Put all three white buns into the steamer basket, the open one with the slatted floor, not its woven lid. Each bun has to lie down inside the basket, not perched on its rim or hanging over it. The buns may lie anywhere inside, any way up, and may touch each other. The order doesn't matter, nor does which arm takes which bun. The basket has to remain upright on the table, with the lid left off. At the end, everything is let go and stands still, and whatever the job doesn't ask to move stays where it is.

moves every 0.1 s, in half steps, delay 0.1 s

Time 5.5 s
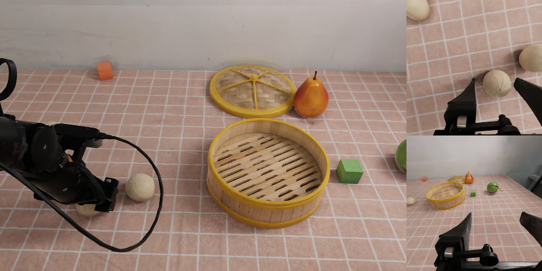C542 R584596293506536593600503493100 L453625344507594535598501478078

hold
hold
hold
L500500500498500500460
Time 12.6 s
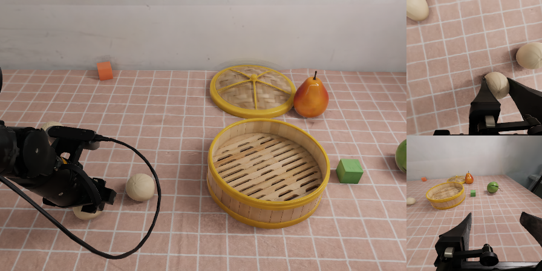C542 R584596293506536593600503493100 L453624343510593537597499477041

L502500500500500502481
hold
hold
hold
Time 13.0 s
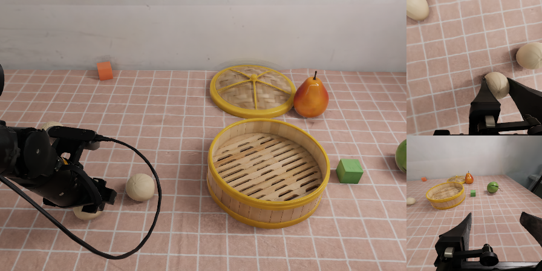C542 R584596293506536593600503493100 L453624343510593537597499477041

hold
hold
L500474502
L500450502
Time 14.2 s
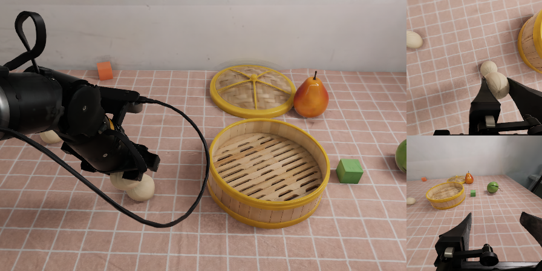C542 R584596293506536593600503493100 L475607346512592538596499473041

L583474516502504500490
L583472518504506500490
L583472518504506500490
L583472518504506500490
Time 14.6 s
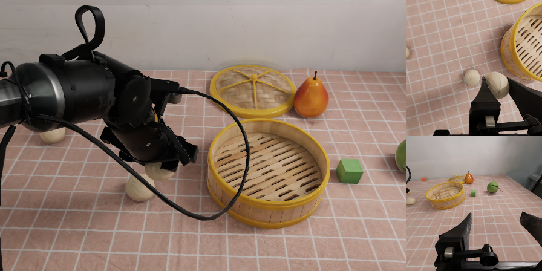C542 R584596293506536593600503493100 L489604349513591538595499469041

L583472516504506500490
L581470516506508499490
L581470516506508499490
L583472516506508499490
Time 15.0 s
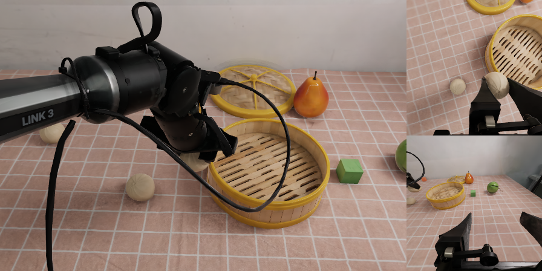C542 R584596293506536593600503493100 L502602351515591539594499465041

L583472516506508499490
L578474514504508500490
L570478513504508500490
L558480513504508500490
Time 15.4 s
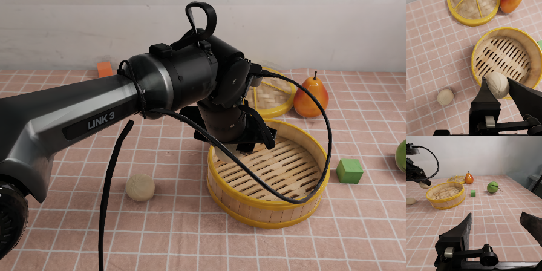C542 R584596293506536593600503493100 L516599353518590541592500460041

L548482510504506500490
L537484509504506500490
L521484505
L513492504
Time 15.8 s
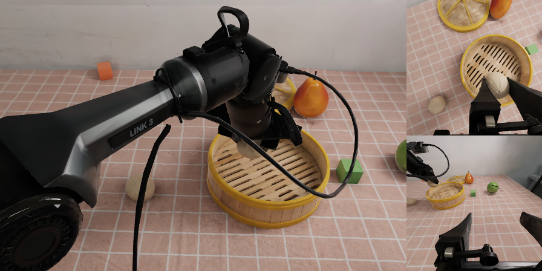C542 R584596293506536593600503493100 L524599355519589541591500458041

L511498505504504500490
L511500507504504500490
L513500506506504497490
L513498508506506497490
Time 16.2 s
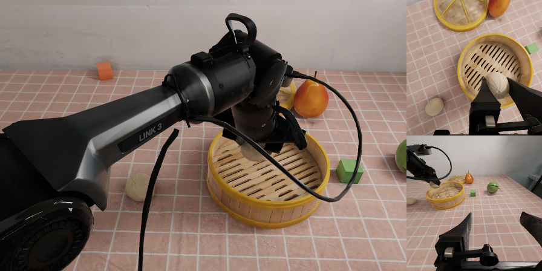C542 R584596293506536593600503493100 L526601355519589540590500457041

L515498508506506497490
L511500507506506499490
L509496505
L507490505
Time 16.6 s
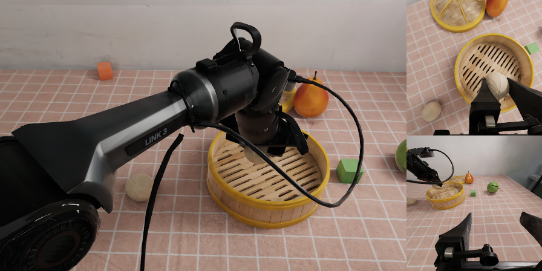C542 R584596293506536593600503493100 L528603355521589541589500455041

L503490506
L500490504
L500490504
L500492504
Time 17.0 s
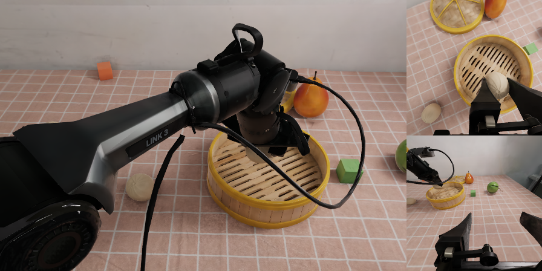C542 R584596293506536593600503493100 L528602355521588542589501454041

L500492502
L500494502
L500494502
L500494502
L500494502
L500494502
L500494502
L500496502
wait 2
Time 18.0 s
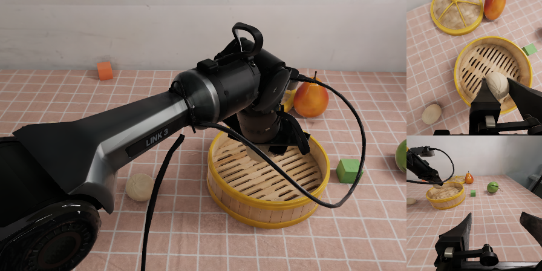C542 R584596293506536593600503493100 L528602356521588542589501454041

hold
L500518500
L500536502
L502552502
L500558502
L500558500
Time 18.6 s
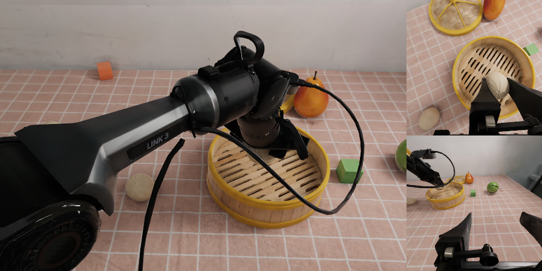C542 R584596293506536593600503493100 L529605356523587544588501453041

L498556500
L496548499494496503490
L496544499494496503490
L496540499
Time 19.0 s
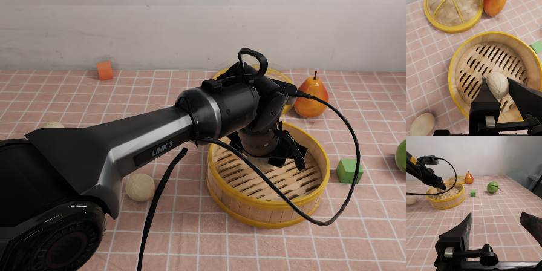C542 R584596293506536593600503493100 L529610357523587544588501453041

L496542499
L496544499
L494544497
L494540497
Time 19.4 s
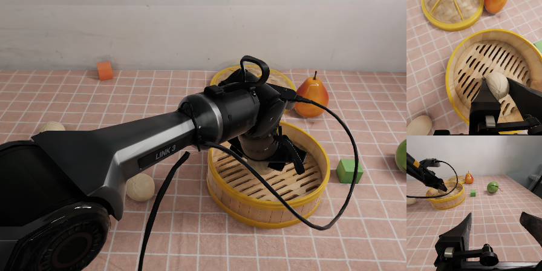C542 R584596293506536593600503493100 L530612357523587544588500453040

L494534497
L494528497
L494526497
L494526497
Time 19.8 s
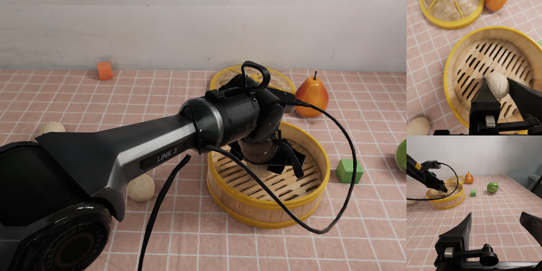C542 R584596293506536593600503493100 L530614357523587544588500453040

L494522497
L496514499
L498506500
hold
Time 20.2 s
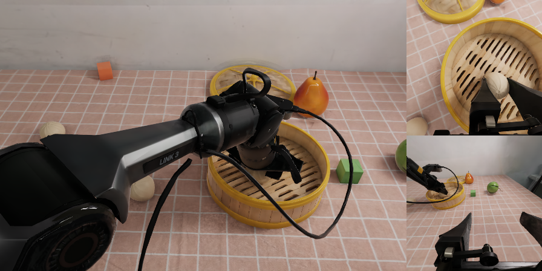C542 R584596293506536593600503493100 L529617356521588542589501454040

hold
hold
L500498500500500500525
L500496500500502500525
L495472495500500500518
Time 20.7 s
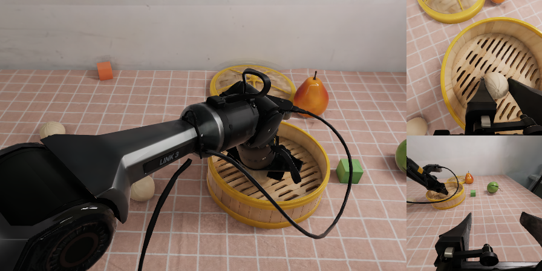C542 R584596293506536593600503493100 L529617356521588542589501454062

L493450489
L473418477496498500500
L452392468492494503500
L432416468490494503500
